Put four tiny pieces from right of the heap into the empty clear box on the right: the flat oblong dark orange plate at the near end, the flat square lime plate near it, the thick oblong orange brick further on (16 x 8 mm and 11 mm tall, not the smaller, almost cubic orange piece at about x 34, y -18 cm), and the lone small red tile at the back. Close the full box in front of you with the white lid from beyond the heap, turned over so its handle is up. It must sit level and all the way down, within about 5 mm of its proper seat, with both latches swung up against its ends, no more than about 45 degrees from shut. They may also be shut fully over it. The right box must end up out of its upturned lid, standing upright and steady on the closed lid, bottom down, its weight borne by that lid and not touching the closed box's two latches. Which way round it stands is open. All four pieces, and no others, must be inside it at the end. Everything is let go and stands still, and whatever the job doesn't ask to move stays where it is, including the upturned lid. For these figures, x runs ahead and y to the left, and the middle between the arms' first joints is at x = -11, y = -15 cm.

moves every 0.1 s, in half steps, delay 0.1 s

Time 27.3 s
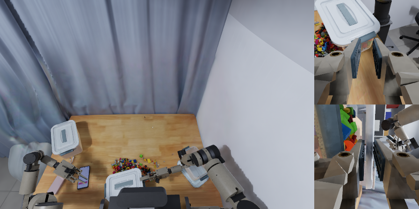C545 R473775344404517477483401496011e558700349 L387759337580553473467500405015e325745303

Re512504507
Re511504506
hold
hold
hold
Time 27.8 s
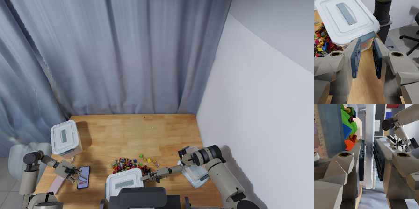C545 R474775344404517477483402496011e559699350 L387759337580553473467500405015e325745303

R500500500499500502540
R500500500499500502540
R500500500500500500540
R500500500500500500537
R500502500500500500526
R500506500500500500519
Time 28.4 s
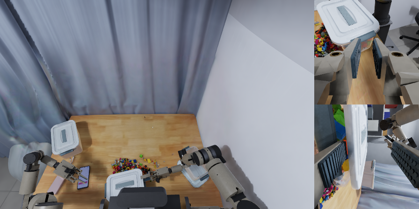C545 R473774344404516477484401496062e559699350 L387759337580553473467500405015e325745303

R500502500500500500506
hold
hold
hold
hold
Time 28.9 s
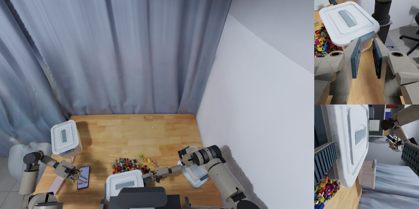C545 R473775344404517477484401496075e560700350 L387759337580553473467500405015e325745303

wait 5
R518500503
R535500506
R540502510
R539502512
R521500506
R504500501
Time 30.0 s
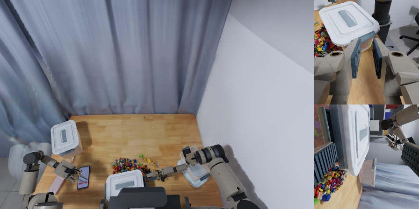C545 R482775346404517477484401496075e563700351 L387759337580553473467500405015e325746303

hold
hold
R493514502502500494500 L503508500
R488528503504502488500 L506514499
R487540500503502490500 L514526495
R490550497502500491500 L520540493
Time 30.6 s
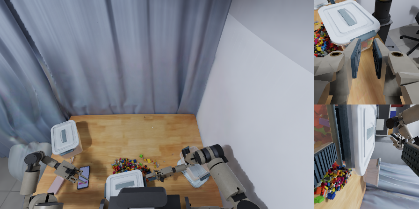C545 R481778346405522478479402495075e562699351 L388761337580553473468500405015e325746303

R488544496500500493500 L526552492
R486536495500500493500 L532558491
R478522493 L532560491
R469506492499500502500e500514500 L530560490
R467500490e503512502 L528556489
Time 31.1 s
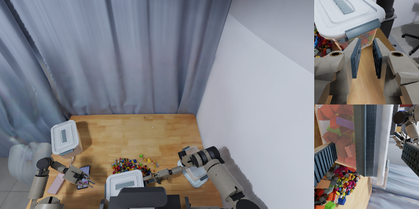C545 R476789345407528478473404493075e559704349 L396777335580554473468501405015e332756298

R469496494499502504500 L527552490
R481492496 L522540494
R492490497 L516528495
R502484501 L520520493
R508478503 L524514491e524518495
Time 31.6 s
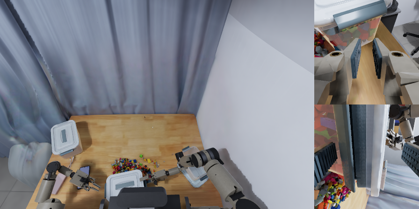C545 R471787344406526479475403494075e559705349 L402788333580553473468500405016e337763294

R510478503 L520504493e518514499
R513478502 L519494494
R510476503e518474509 L514490495
R505474504e518474509 L511490496
R498476503 L510492497
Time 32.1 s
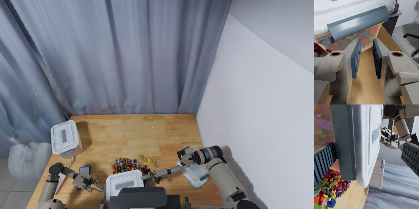C545 R474781345406526479474404494075e561699351 L407788331580553473467500405016e340765294

R493482500 L507494498
R507484500 L496492502
R519486504 L485490506
R537490508493500492500 L469480512
R551492508485500486500 L456470515
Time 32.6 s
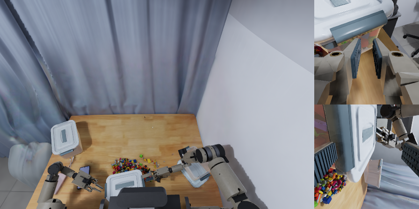C545 R476776345406527478473404495075e562694351 L406785332580553472467500405016e339764295

R536506505476504479500e514472501 L448454519
R520522500468506473500e498480496 L444440521
R517530500461508466500 L450432520
R520542503455512456500 L457428518
R523542510456520452500 L464436515
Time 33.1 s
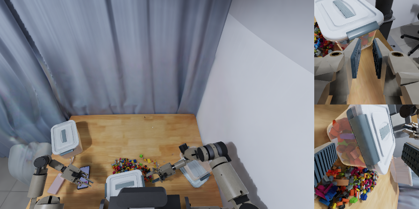C545 R485781346415544472449418527075e562686349 L392770336580553472467500406016e331754301

R527540518457526450500 L470446513
R528534529462532451500 L478464509
R528530536467536450500 L488480506
R528524546470542453500e480480480 L495492504
R528520556476548455500e485482484 L499498502
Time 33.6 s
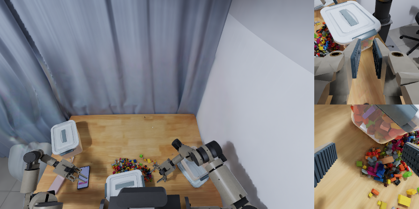C545 R493792353434571474437467571075e552681342 L386759339580553473467500405016e326745305

R523510562481552458500 L500500500
R522502567486556462500 Le491490496
R519496562490550470500 Le488488496
R514494555495542476500
R510496537498530483500e496492495
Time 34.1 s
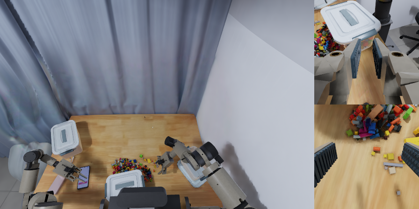C545 R499793369452587488471497596075e545678336 L386759339580553473468500405016e325744305

R504496521499516492500e509490504
R498496509498508499500
hold
hold
hold
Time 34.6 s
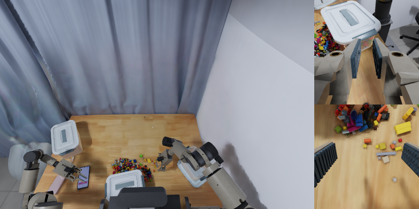C545 R500793375458591494486500599075e545677335 L386759339580553473468500405016e324744304

hold
R493512500500500500460
R488526499500498500460
R480546497498496499461
R471560496500494500480
R475558494500494500494e503550520
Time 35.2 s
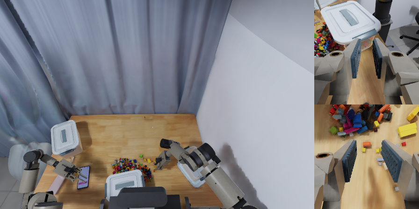C545 R496800375458591493484500599029e544684337 L386759339580553473468500405016e324744304

R481550496e507544518
R486536495
R495528496500498500500
R498522499
R500518500
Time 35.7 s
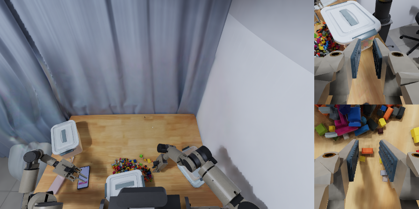C545 R493811374458591492482500598026e544693339 L386759339580553473468500405016e324744304

R500510500
hold
hold
hold
R500500500500500500474
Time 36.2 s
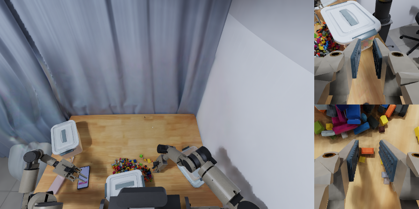C545 R493813374458591492481500598026e544695340 L386759339580553473468500405016e324744304

R500500500500500500474
R500500500500500500486
R500500500500500500487
R500500500500500500487
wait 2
R500486500
R500474500
R509446502
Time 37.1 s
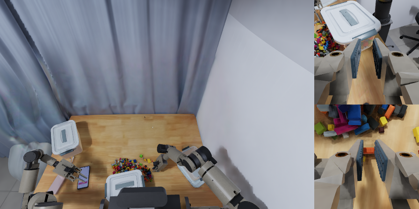C545 R493811374459591492481500598014e544692339 L386759339580553473468500405016e324744304

R518422503500498497490
R531404508502496494490
R542392511505496494490e520406480
R558396513506494492490e529412482
R568402513504494491490
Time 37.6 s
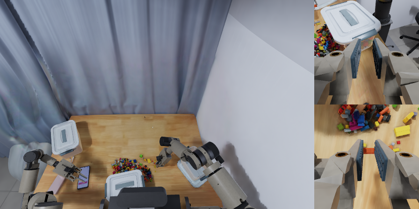C545 R502787375463593492478500598014e547674335 L386759339580553473468500405016e324744304

R588426519507492488490
R607448520506490485490
R614468521505488484490
R616482522506488485490
R620490520508488483490
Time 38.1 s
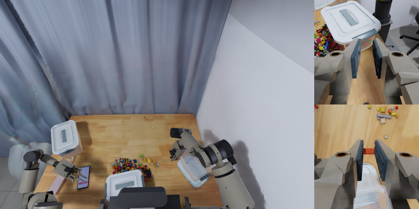C545 R530772380477597494468499595014e554661332 L386759339580553473468500405016e324744304

R624496521506488482490e509498502
R616500519505490484490e502506504
R606502519505490484490
R591516516505490486490
R582532514504492488490
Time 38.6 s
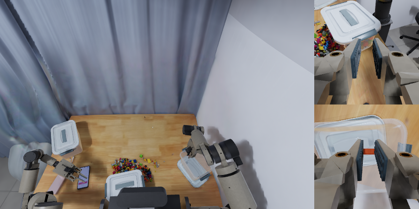C545 R559771385493600497458499591014e559659333 L386759339580553473468500405016e324744304

R561556508502494491490
R542576504502496494490e492550527
R523588500e487560528
R508594499
R502592497
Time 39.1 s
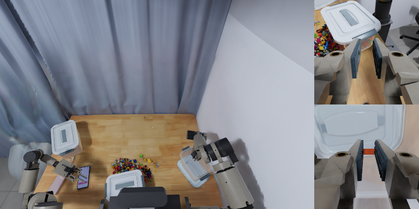C545 R574788387500600500454500589014e559669340 L386759339580553473468500405016e324744304

R500592497
R500564497
R501538496
R501518498
hold
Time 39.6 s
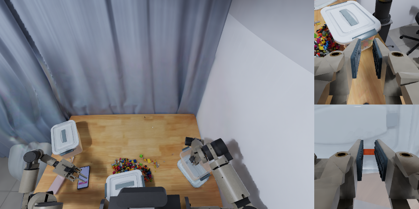C545 R574808387500600500454500589014e560682346 L386759339580553473468500405016e324744304

hold
hold
R500500500500500500514
R500500500500500500507
hold
hold
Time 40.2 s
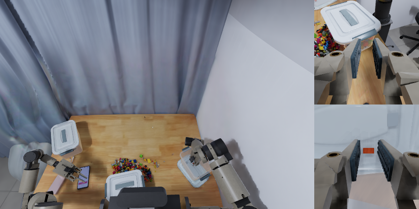C545 R574809387500600500454500589022e560682346 L386759339580553473468500405016e324744304

hold
hold
R500486500
R500474500
R499446502
R499420502
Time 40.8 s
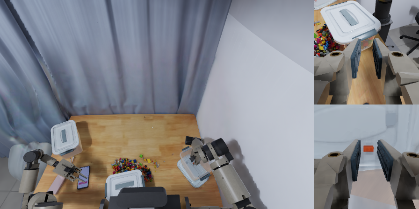C545 R574804387500600500454500589021e560679345 L386759339580553473468500405016e324744304

R498408503
R498402503
R482408504499504504500
R469418504501508508500
R447438508502514514500
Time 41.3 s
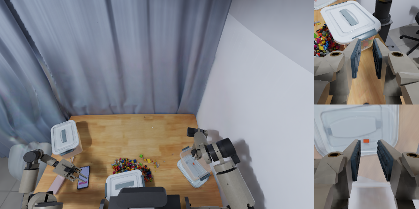C545 R571779387498600499456500590021e559665338 L386759339580553473468500405016e324744304

R425456506498520519500
R415478506498522523500
R407492508499524524500
R394504508498528529500
R383514510499530532500
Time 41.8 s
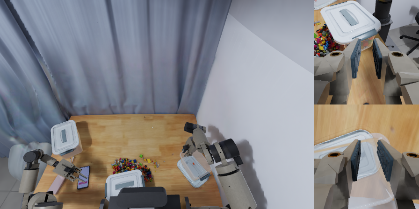C545 R548771389476597501477493597021e560661335 L386759339580553473467500405016e324744304

R385532507496528529500
R389548504493526530500
R402568504492524527500
R413582502492520524500
R427576500493516520500
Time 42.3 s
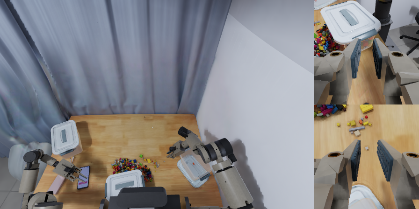C545 R518784392451587507505495600021e559670341 L386759339580553473467500405016e324744304

R440568500492514517500
R460548500496508512500e514544525
R478528499498504506500e514524515
R488512499
hold
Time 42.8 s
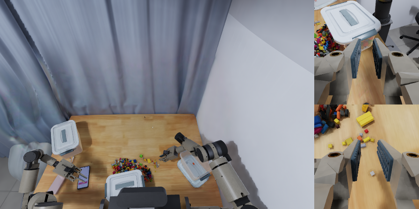C545 R506797393442581508514500599021e560683347 L386759339580553473467500405016e324744304

hold
hold
R484508501
R470518503
R455530504500496500500
R441538506
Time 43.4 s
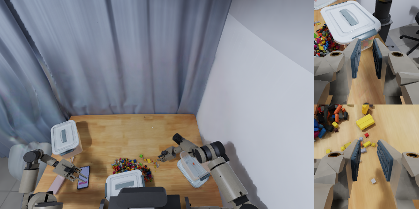C545 R501800393442581508514500599021e558687347 L386759339580553473467500405016e324744304

R445538504
R456536502500496500500
R472534501
R486530499
R494524498
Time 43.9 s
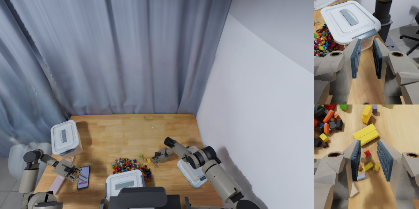C545 R490810395442581507511500599021e552701346 L386759339580553473467500405016e324744304

R498520499
R500512500
hold
hold
hold
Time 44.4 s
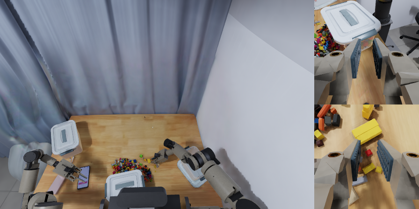C545 R489813394442581506511500599021e552705346 L386759339580553473467500405016e324744304

hold
hold
hold
hold
hold
hold
R500502500
hold
hold
hold
hold
hold
R500502500
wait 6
R500498500
hold
hold
hold
hold
R500500500500500500486
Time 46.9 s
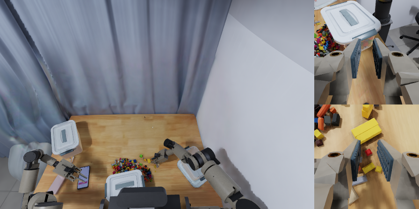C545 R489813395442581506511500599021e552705346 L386759339580553473467500405016e324744304

R500500500500500500486
R500500500500500500492
hold
hold
hold
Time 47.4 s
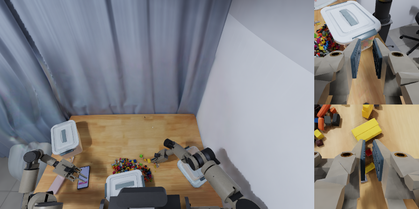C545 R489813395442581506511500599009e552704346 L386759339580553473467500405016e324744304

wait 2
R500486500
R500472500
R508444499498500499500
R517422498498502499500
R528404499498504496500
R541390496498506493500
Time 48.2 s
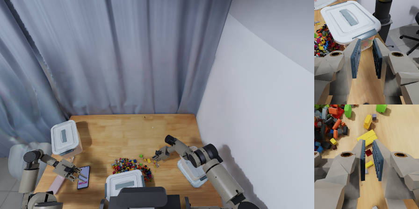C545 R491802394442581506512501599009e552693345 L386759339580553473467500405016e324744304

R556394495497510490500
R568402493496510489500
R587424490495514486500e524414468
R604444488496516482500e528424469
R609462484496518482500
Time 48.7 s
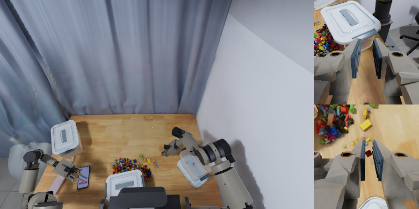C545 R509776391452587507522504598009e555666337 L386759339580553473467500405016e324744304

R615478486496520482500
R622488484494520481500
R623496482493520480500
R614500485493518482500
R604502485495516484500
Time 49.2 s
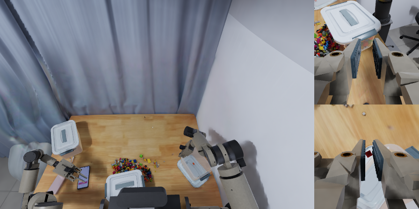C545 R545771386473596509541503591009e560655330 L386759339580553473467500405016e324744304

R594516485496516485500
R581532488497514488500
R560556490496508492500
R542576491498506493500
R520588493498504496500
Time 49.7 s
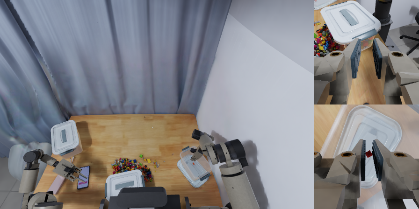C545 R567781383485599509552500585008e563658334 L386759339580553473467500405016e324744304

R505594496
R501594496
R499592494
R500564497
R500538497
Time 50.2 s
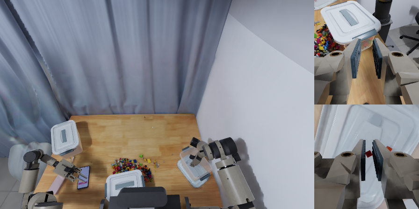C545 R569805383487599508553500585008e565672345 L386759339580553473467500405016e324744304

R498518499
R500504497
hold
hold
hold
R499500502500500500510
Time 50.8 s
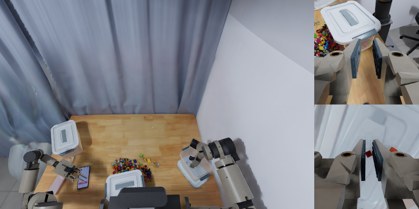C545 R569808383486599508553501585008e566675346 L386759339580553473467500405016e324744304

R500500500500500500510
R501500498500500500507
hold
hold
hold
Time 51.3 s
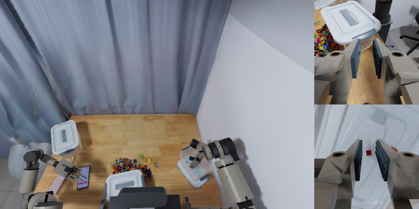C545 R569808382486599508553501585017e566675346 L386759339580553473467500405016e324744304

R500486500
R500472500
R499442502
R499416502
R500404503
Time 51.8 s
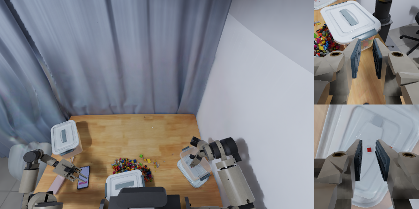C545 R569799382486599507553501585017e565668342 L386759339580553473467500405016e324744304

R499398502
R486406492499488502500
R473414482499476502500
R457440470499462504500
R444466461497450508500
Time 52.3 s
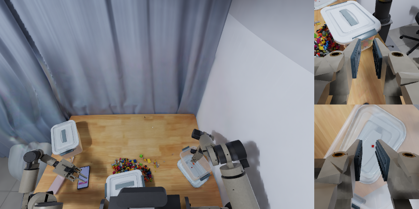C545 R564774379484599504540503591017e562654330 L386759339580553473467500405016e324744304

R436484452495444506500
R430496447495440506500
R423506442494434508500
R418512439493430510500
R418524439493432512500
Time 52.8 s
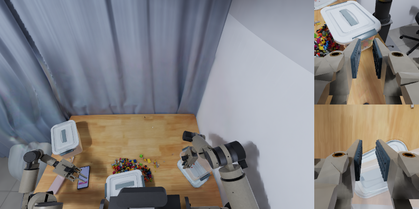C545 R545772364479597487481509598017e559652327 L386759339580553473467500405016e324744304

R418536439495432514500
R421556438494434515500e460550517
R424574441494438518500e458566526
R437574450495448516500
R448568456496458515500
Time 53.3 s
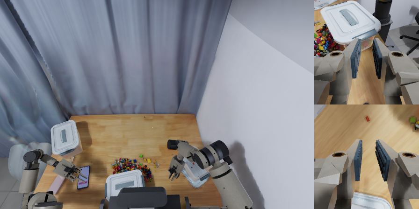C545 R523786348479593469425505566017e551663332 L386759339580553473467500405016e324744304

R467546470497472510500
R480526483496484505500
R490514493499492502500
R498504496
hold
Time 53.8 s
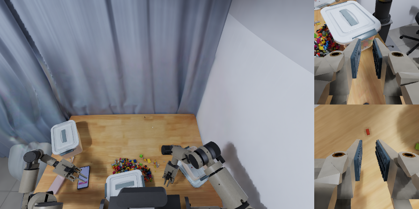C545 R517795342479591463414501550017e547673335 L386759339580553473467500405016e324744304

hold
hold
R494510491499498502500
R489522482499494502500
R483540470500488500500
R477552458500484500500
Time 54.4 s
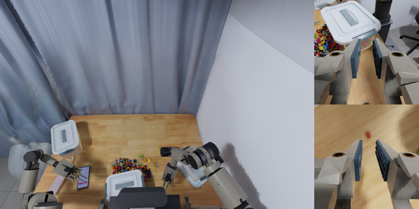C545 R515799339480591462412500547017e546675336 L386759339580553473467500405016e324744304

R480548460500486500500
R482544467500490500500e488532503
R490536480500494500500
R494528488
R499524494
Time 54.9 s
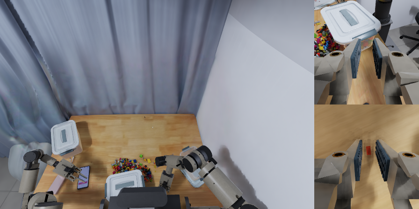C545 R511811332484591461408500538017e542684336 L386759339580553473467500405016e324744304

R500520497
R500510500
hold
hold
hold
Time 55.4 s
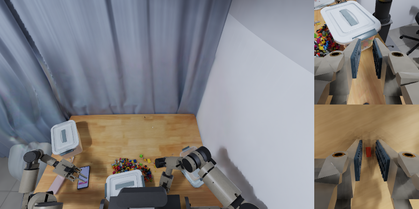C545 R510814331484591461408500538017e542687337 L386759339580553473467500405016e324744304

R500500500498500499489
R500500500500500500489
R500500500500500500494
hold
hold
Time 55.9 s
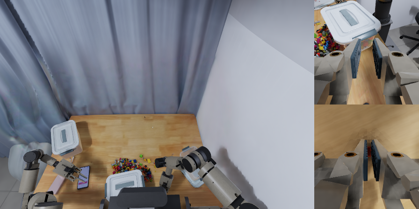C545 R510814331484591461408500538005e542687337 L386759339580553473467500405016e324744304

hold
R500500500500500500507
hold
R500486500
R500472500
R508446506501502498500
R514422511
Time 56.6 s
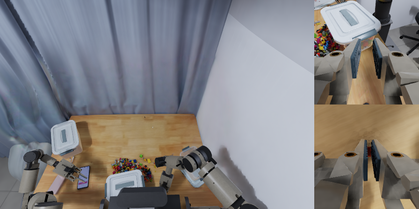C545 R511809331484591461408501539005e542682335 L386759339580553473467500405016e324744304

R524404521505506496500
R534392528508510493500e504412448
R547396538508514493500e508420446
R560404547509516492500
R576426555513522490500
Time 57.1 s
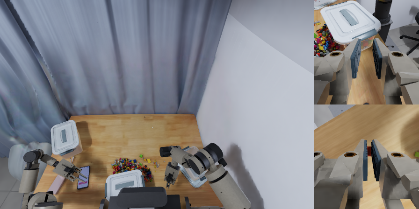C545 R519785336486593465411504546005e544663326 L386759339580553473467500405016e324744304

R589446564514526488500
R595464566514528488500
R598482569516528489500
R603492570514530488500
R606498569514532488500e515504514
